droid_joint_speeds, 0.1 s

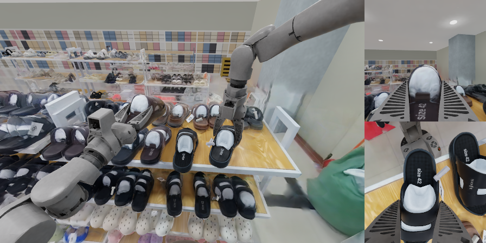R joints 58 -23 -150 -82 28 29 56, 414 -171 99, 2 0 -100, 48 88 1, 92. L joints 109 38 -9 -147 -35 8 12, 394 186 253, 96 -26 8, -26 -96 0, 78. Base. Camera -100 26 515, 84 0 -55, 0 -100 0

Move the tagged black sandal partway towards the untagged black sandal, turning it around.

[-0.14, 0.10, 0.12, 0.25, -0.36, 0.49, -0.13, 0.56, 0.00, 0.00, 0.00, 0.00, 0.00, 0.00, 0.00, 0.68, 0.000, 0.000, 0.00]
